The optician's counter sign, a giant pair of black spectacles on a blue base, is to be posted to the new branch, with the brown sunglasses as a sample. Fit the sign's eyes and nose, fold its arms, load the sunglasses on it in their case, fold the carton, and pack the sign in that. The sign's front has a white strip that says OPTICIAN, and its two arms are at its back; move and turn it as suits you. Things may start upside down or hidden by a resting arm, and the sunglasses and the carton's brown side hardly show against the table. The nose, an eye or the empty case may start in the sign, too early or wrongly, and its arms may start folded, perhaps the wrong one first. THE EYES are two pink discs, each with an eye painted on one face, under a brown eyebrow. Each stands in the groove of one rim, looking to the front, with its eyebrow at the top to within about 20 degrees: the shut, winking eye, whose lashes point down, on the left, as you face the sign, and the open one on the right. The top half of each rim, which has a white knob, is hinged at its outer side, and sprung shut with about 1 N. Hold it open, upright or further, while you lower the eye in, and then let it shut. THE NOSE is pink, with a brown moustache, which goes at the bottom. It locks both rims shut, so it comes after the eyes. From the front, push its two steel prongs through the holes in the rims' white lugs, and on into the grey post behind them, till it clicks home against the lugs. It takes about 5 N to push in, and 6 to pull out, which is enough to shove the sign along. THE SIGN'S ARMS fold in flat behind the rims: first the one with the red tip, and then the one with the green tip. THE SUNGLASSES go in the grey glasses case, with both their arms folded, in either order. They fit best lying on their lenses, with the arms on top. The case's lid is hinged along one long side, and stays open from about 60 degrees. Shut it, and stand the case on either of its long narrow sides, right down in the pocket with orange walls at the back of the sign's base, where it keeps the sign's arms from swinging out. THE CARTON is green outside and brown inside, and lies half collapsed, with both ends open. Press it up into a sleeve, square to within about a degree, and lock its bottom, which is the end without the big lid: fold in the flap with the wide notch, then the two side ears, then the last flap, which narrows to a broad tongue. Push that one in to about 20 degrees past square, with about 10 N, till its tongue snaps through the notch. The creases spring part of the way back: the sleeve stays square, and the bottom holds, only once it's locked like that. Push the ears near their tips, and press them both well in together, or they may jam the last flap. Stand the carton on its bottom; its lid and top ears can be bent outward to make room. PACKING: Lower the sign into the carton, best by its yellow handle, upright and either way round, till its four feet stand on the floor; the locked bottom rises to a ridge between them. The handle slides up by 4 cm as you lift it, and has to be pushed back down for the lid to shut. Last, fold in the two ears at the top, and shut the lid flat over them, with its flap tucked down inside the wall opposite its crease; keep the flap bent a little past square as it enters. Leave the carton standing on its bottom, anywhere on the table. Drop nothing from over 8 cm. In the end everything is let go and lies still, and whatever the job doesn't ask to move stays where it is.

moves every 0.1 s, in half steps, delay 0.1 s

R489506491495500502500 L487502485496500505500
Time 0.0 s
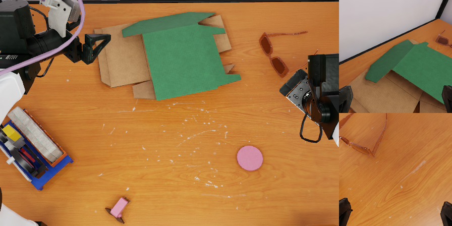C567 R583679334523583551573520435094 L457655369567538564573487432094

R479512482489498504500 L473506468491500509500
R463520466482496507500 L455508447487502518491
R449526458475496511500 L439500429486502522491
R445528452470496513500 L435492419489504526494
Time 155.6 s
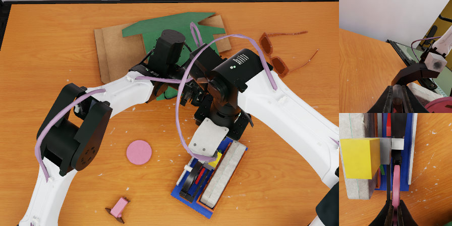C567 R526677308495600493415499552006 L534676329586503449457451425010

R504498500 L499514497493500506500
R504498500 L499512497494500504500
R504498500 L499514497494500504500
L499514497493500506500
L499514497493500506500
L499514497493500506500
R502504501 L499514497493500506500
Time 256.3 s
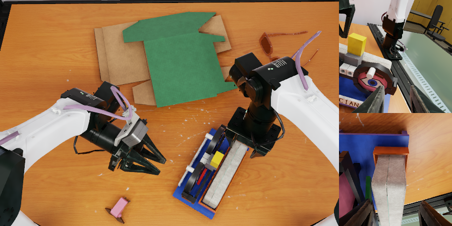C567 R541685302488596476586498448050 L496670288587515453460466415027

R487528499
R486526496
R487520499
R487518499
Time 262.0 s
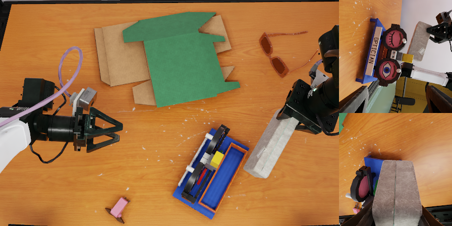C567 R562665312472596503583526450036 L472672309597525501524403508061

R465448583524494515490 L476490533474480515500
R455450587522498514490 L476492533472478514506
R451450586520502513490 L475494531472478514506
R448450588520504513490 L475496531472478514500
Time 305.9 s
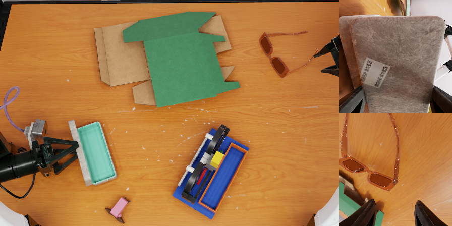C567 R599688363460588525545543422041 L442696307593517534517401503065

L502498496493502497500
L502500496493500497500
L502502496493500497500
L502502496495500498500
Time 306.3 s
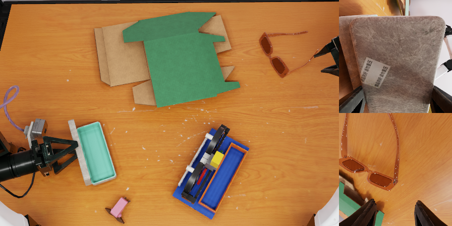C567 R599688363460588525545543422041 L442695307593516533516401504065

L502502496495500498500
L502502496495500498514
L502502496495500498509
L502502496495500498506
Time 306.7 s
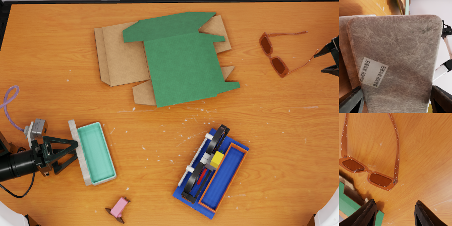C567 R599688363460588525545543422041 L442695307593516533516401504068

L502502496
L502502496
L502502496
L502502496
L502502496
L502502496
L502502496
L502502496
L492502499496496498500
L482502501496492498500
L463502504496484498500
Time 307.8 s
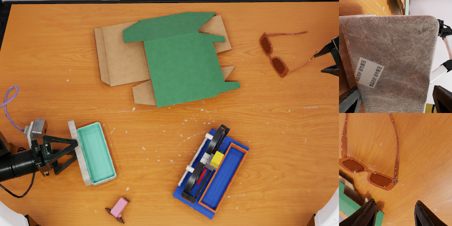C567 R599688363460588525545543422041 L442695307593516533516401505075

L448504508498476499500
R495506502497502501500 L435486508501470503500
R500500500500500500500 L500500500500500500500
L500500500500500500500
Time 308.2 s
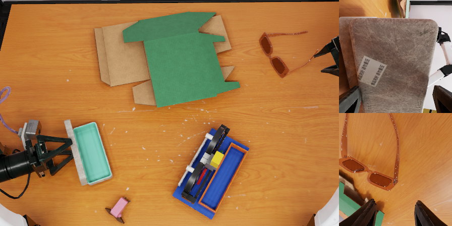C567 R599688363460588525545543422041 L437695308590516540514401509075

L523502497502510501500
L516502498504508502500
L513508499
L515508500
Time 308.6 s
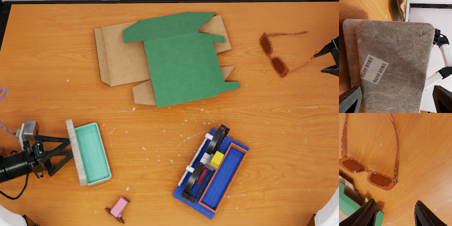C567 R599688363460588525545543422041 L438695308591516539513401510075

L511508500
L510508502505502502500
L507506503507500503500
L507506503507500503500
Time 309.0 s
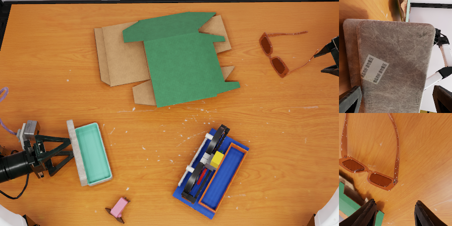C567 R599688363460588525545543422041 L438695308591516538513401511075

L507506503507502503500
L507506505509502504500
L507504503509502504500
L508506501507502503500
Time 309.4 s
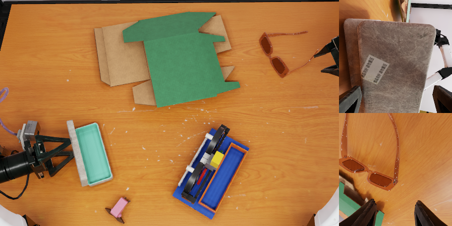C567 R599688363460588525545543422041 L438695308591516538513402512075

L508506501507502503500
L505504502505502502500
L502502501502500501500
L500500500500500500500
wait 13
R497502501497502501485 L499498502498500504495
R497504501497502501485 L497496503499500506495
R493508501495502502490 L493494506498502514492
R492512503493504501500 L490490509501502522492
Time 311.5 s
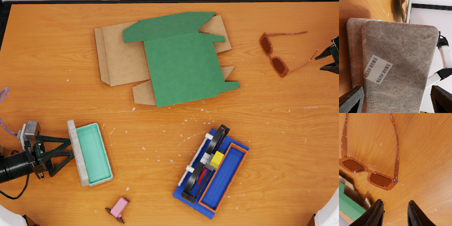C567 R599688363460588525545543422027 L438695308591517538512402515069

R489516504490506502500 L486484511502502529492
R485520504488508503500 L485482515503502532492
R481520504488506503500 L485486515501502533492
R479520504488506503500 L482492516499502532492
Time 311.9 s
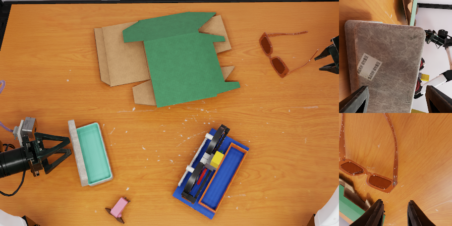C567 R599689364460589524543541420027 L437693308590524537519403517060

R479518504488506503500 L479492519500502535492
R479520504488506503500 L477490523502502536492
R481520504486506502500 L475486526504502537492
R479520504486506502500 L474482528505502537492
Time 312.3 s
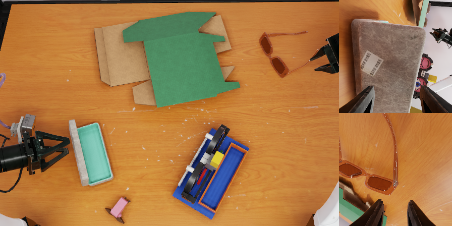C567 R596691364460589521540538417027 L437692308587537533531408522046

R479520504486506502500 L473482527505500537492
R478520499486508502500 L472482529505500537492
R480520500486508502500 L472480529507500538492
R480520500486508502500 L471480531507500538492
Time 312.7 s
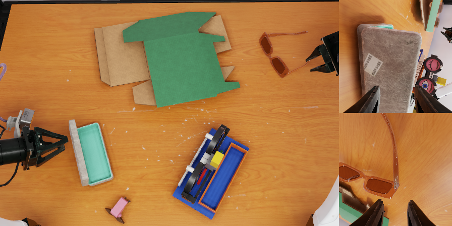C567 R595693365460590518538535414027 L435691309583547530541412524037

R479520502486506502500 L470478528507500538492
R479520502486506502500 L470476528507500538492
R479520502486506502500 L470476528505500537492
R478520499486506502500 L473474527505500537492
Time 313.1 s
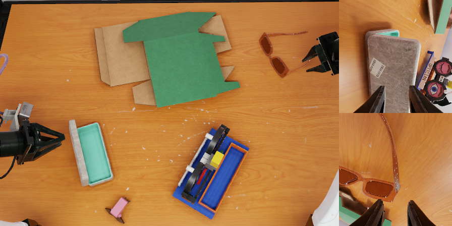C567 R593695366459590515535531412027 L433690312576559527554420524024

R478520499485506504500 L473474525504498537492
R478520499485506504500 L472472525506498536492
R478520499485506504500 L472470525506498536493
R477520498485506504500 L471470526506498536494
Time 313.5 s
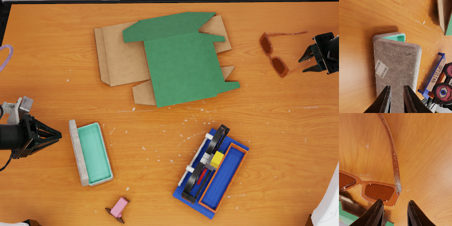C567 R591698367459590512533527410027 L431689313568569523564428526012

R479518497486506502500 L471468526505498537495
R479516497488506501500 L471468526507498538495
R485512495490504502500 L469466526508498536495
R487510494493502501500 L468466527508496536500
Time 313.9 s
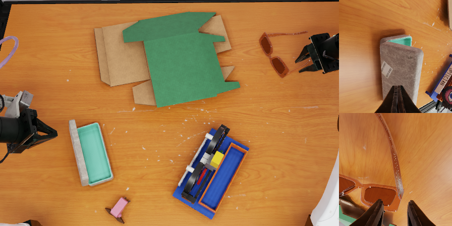C567 R590699367458590510530525408027 L430687314559578519573438527001

R489508495493502501500 L468466527508496536500
R491510496493502501500 L470464528508496536500
R491510496493500501500 L470464528510498537500
R491508496 L468462527510496537506
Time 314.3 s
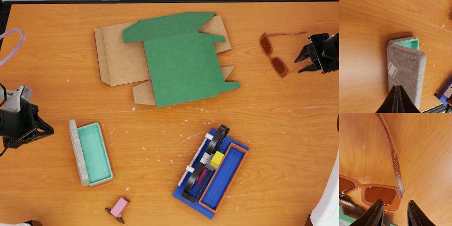C567 R589699367458590510529524407027 L428686315551585516580447527000

R491508496 L467464529510496537500
R490508493 L467462529510496537500
R489508495 L467462529511496535500
R491508496 L467464529509496535500
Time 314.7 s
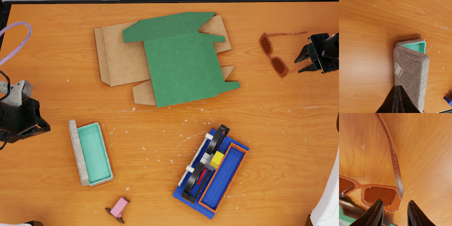C567 R589699367458590510529523407027 L426684316538591513587459527000

R491508496 L466466528509496535500
R491508496 L467466529508496536500
R491508496 L467468529506496536500
R491508496 L467470529506496536500
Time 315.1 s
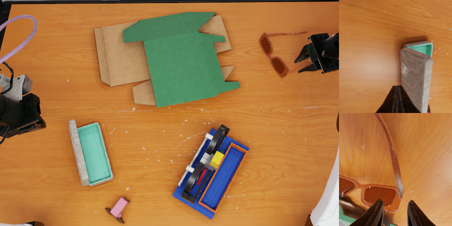C567 R589699367458590510529523407027 L424681317529595511592470526000

R491508496 L467470531506494536500
R491508496 L465470530506494536500
R493506497 L467468531509494535500
R496502498 L465466530509496535500
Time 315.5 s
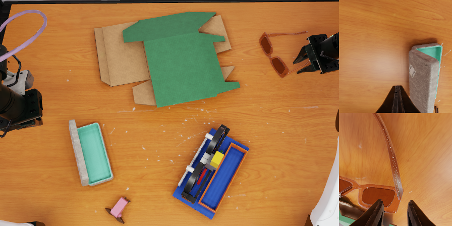C567 R588700367458590508530522407027 L422679319515599506595483525000

L467468529510494531500
L470468528511494529500
L475472526512494523500
L478474525514494517500
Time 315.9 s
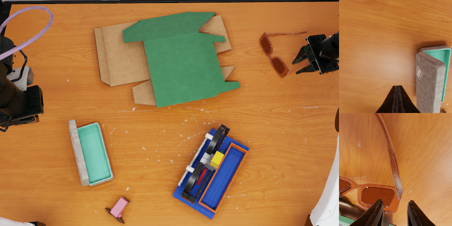C567 R588700367458590507530522407027 L420678320506600504597493524000

L480476526514494513500
L482476525515494511500
L482476525516494509500
L483476528517494510500
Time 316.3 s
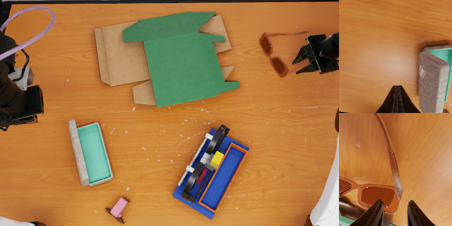C567 R588700367458590507530522407027 L420678319503600503597496524000

L483476528517494510500
L483476528517494510500
L483476528517496510500
L483476528517496510500
L483476528517496510500
L483476528517496510500
L483476528517496510500
L486476527516496507500
L489480524515496506500
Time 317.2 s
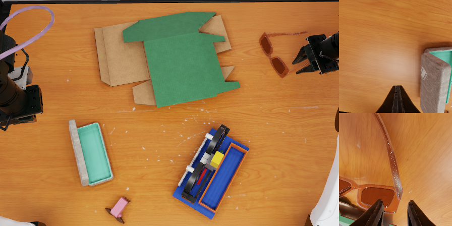C567 R588700367458590507530521407027 L419677320501600504597498525000

L493484516512496503500
L495488511510498502500
L496490509508498501500
L499490508508498501500
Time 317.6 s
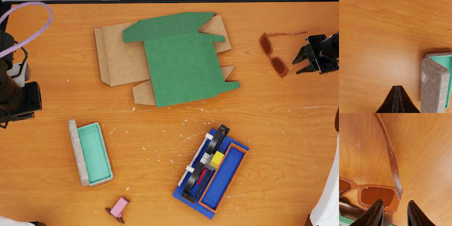C567 R588700367458590507530521407027 L418676322500600506597499525000

L499490508508498501500
L497490507508498501500
L498490505508498501500
L498490505508500501500
L498490505506500501500
L498490505506500501500
L498490505506500501500
L500490504506500501500
L500490504506500501500
L499490506506500501500
L498490505506500501500
L498490504506500501500
L498490505506500501500
L500490504506500501500
L500490504506500501500
L500490504506500501500
L498490505506500501500
L498490505506500501500
L498490504506500501500
L500490504
L500492504
L498492504
L498492504
L498492504
R505502502504496500500 L515496491503498499500
R509506504506492501500 L528498482500496500500
R514512508511486500500 L549504463496494498500
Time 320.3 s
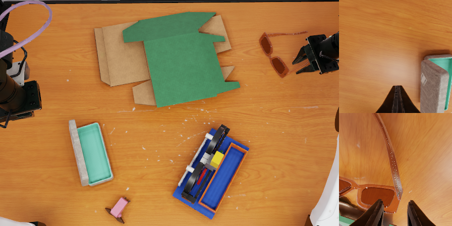C567 R588700367458590507530521407027 L418676322499600508597499526000

R520518509514480502500 L566512444493492497500
R519518511514480504500 L560520439488490497500
R515518511514482504500 L561522435486488496500
R510516511514486504500 L563522436485486495500
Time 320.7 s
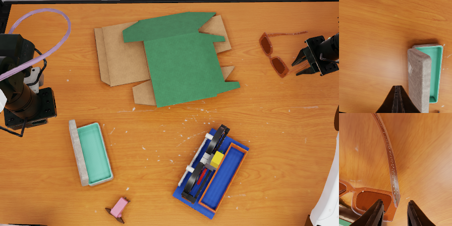C567 R589703367457590506537524410027 L428676317500600508596498526000

R503512508511490505500 L555524439484488497500
R498518510511492505500 L561524451484488497500
R493524506507494505500 L561526461486488496500
R492526503505496504500 L552526471488490497500
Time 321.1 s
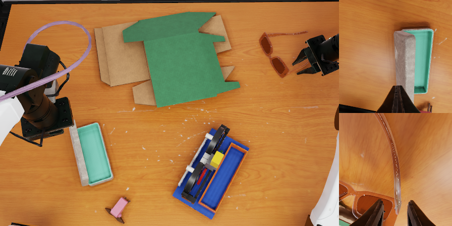C567 R590704369457590508540528413027 L437677312500600505596498529000

R494524499 L546530481488490497500
R494522499 L539530491490490498500
R494518499 L538532499490492498500
R493516501 L537530501492496499500
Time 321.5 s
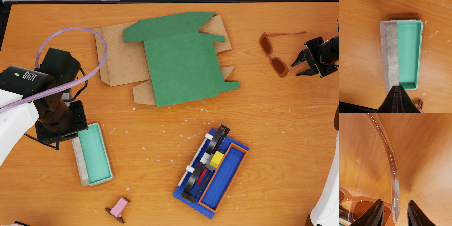C567 R590707369457590509540528413027 L444679310501600503595499531000

R494514499 L531526503493496497500
R492514499 L522520501495496498500
R491514496 L519516502495496498500
R491512496 L521516503
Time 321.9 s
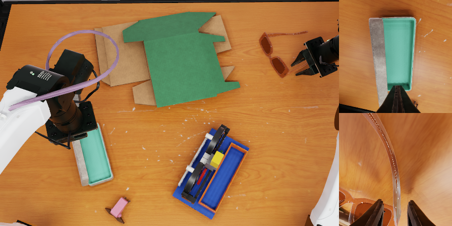C567 R590707369457590510541529413027 L448681311500600502595499532000

R491512496 L524516504
R493510497 L526516505
R493510497 L524512506
R493510497 L516510503
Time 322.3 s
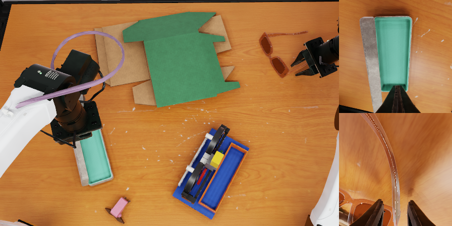C567 R590707369457590510541529413027 L450683311500600501595500532000

R493510497 L513508501
R493510497 L509508500
R493510497 L509508500
R493510497 L509508500
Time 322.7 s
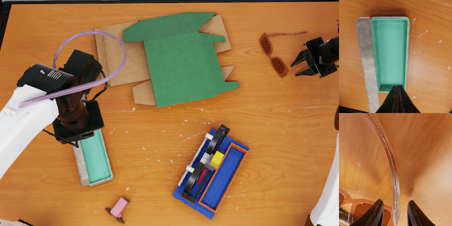C567 R590707369457590510540529413027 L451683312500600501594500533000

R493510497 L509508500
R495506498 L509508500
R496502500 L509508500
L507508499
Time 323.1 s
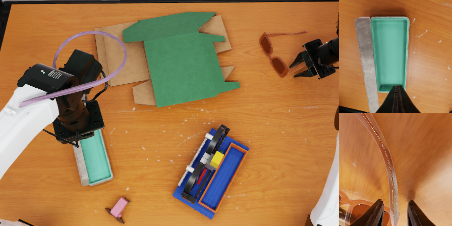C567 R589708369455589509540529413027 L451683312500600501594500533000

L505506498
hold
hold
hold
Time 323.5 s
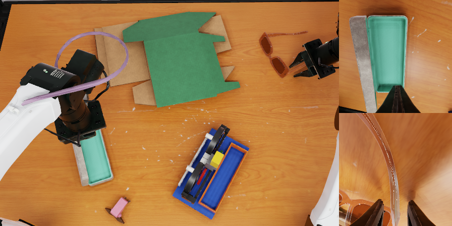C567 R589708369455589509540530413027 L452684312501600500594499533000

hold
R501502498500500500495 L498510499
R501502498500500500495 L495518498
R503502499499500497490 L490536498500502500500
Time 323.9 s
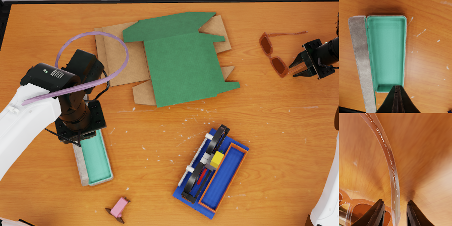C567 R588708369454588510540530414024 L452684312501600500594499533000

R503500499499500497490 L483552495
R504500500499500497490 L484548493
R504498500499500497493 L480536496
R504500500499500497494 L477528498
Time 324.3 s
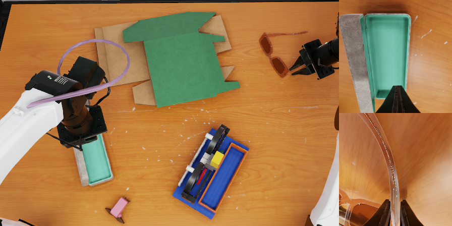C567 R588709369454588509540530414011 L451689311501600500594499533000

R504500500499500497495 L468524493
R504500500499500497495 L466516487499506502500
R504498500 L472506490500506500500
R504500500 L474500489500508500500
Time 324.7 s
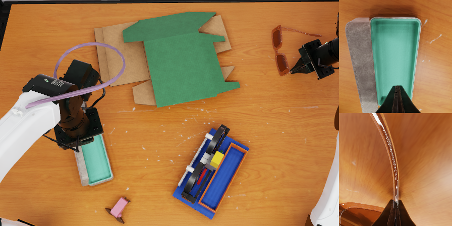C567 R588709369454588509540530414003 L449692311501600499594499534000

L474498489502506501500
L473498486502506501500
R503498499499500497505 L476498485
L478498486
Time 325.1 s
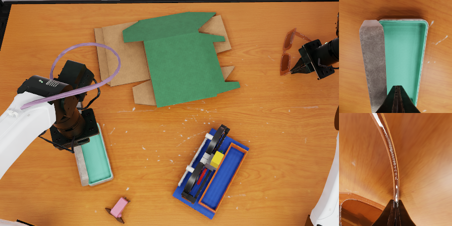C567 R588709369454588509540530414003 L446693311501600499594499534000

L478498486
L480500485
L484500486
L488500488
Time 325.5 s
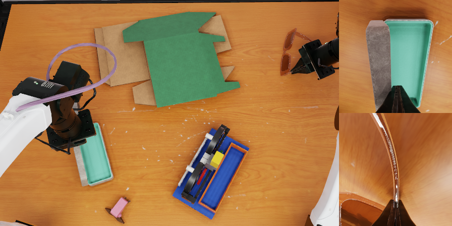C567 R589709369455589509541530414003 L444692310501600499594499533000

L487500490
L487500490
R501496503 L489500491
R501496503 L492500492
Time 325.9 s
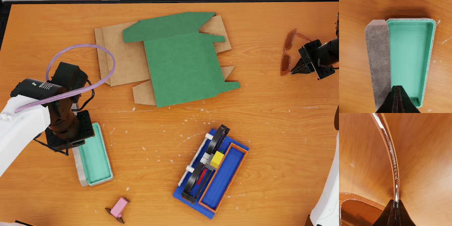C567 R589709369455589509541529414003 L444692310501600500595499533000

R500496504 L492500492
R500496504 L492500492
R500496504 L492500492
R500496504 L492500492
R502496505 L492500492
R502496505 L494500493
R500496504 L494498493
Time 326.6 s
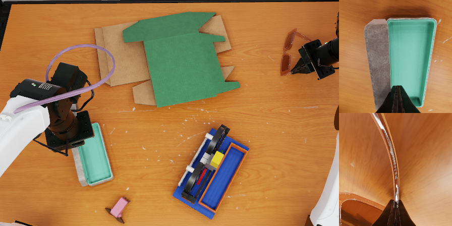C567 R589709369455589509541529414003 L443693309501600499595499532000

R501498503 L496498498
L496500498
L496500498
L496500498
L496500498
L496500498
L496500498
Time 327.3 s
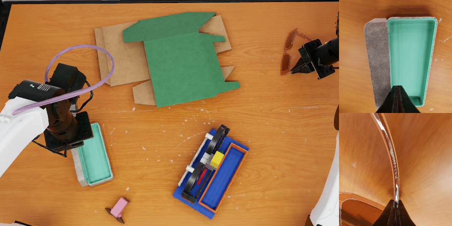C567 R589709369455589509541530414003 L443692309501600500595499531000

hold
hold
hold
hold
